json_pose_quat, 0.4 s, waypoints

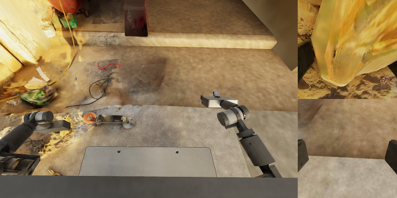R 614 -387 223, 72 0 -70, 0 -100 0, 86. L 461 594 16, 15 3 -99, 19 -98 0, 77. Base. Camera 150 -2 895, 56 0 -83, 1 -100 0
{"right": {"position": [0.614, -0.387, 0.223], "rotation": [0.002, 0.921, -0.001, 0.390], "gripper": 0.086}, "left": {"position": [0.461, 0.594, 0.016], "rotation": [0.010, -0.993, -0.094, -0.076], "gripper": 0.077}, "base": [0.000, 0.000, 0.000]}

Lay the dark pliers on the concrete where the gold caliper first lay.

{"right": {"rotation": [0.002, 0.921, 0.000, 0.390]}, "left": {"position": [0.465, 0.595, 0.017], "rotation": [0.010, -0.993, -0.092, -0.079], "gripper": 0.086}}
